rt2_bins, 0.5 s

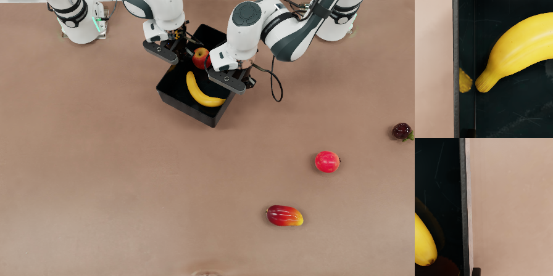R 227 -91 120, -3 2 -100, -51 -86 0, 6. L 343 109 121, 1 -1 -100, -50 -86 1, 5. Camera 859 30 1031, -34 -2 -94, 0 100 -2

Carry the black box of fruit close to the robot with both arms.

0 128 128 111 128 128 128 255 128 129 110 128 128 128 254
